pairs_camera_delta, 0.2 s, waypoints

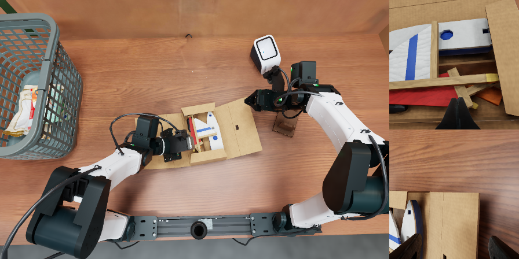R 201 -94 764, -55 -5 83, 83 0 56, 54. L -20 53 768, 78 -1 63, 17 97 -19, 0. Camera 793, 0 -33 -95

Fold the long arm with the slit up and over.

R: position x=+0 y=+17 z=+25 rotation rx=-2.4 ry=+0.0 rz=+0.0 grip=+1 | L: position x=-1 y=+4 z=+7 rotation rx=+0.0 ry=-0.2 rz=+0.0
